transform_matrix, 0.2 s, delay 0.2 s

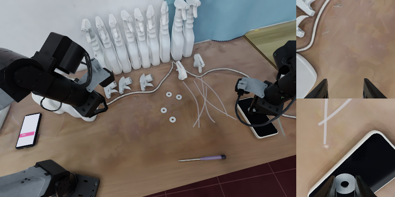R 331 -269 59, 3 14 -99, 93 -37 -3, 23. L 232 223 158, 27 -18 -95, -50 -86 2, 40. Camera 42 -1 552, 50 17 -85, 18 -98 -9
right matrix: 0.375 0.927 0.028 0.331 0.917 -0.375 0.137 -0.269 0.138 -0.025 -0.990 0.059; gripper: 0.023
left matrix: 0.819 -0.504 0.274 0.232 -0.472 -0.864 -0.176 0.223 0.325 0.015 -0.945 0.158; gripper: 0.040

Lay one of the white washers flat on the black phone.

right matrix: 0.357 0.933 0.034 0.327 0.926 -0.359 0.121 -0.292 0.125 -0.012 -0.992 0.035; gripper: 0.016
left matrix: 0.820 -0.496 0.284 0.231 -0.468 -0.868 -0.165 0.224 0.328 0.003 -0.945 0.160; gripper: 0.039
